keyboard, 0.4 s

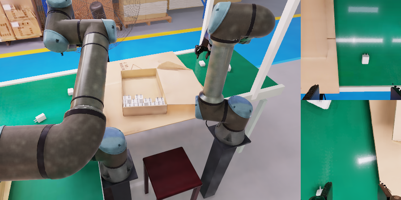R 356 767 1283, -11 97 23, -99 -8 -13, 60. L -342 490 854, -18 88 44, -94 -2 -34, 88. Camera 906, 0 67 74, 100 -1 0

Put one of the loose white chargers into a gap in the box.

R> d33 f28 s39 i9 e10 l3
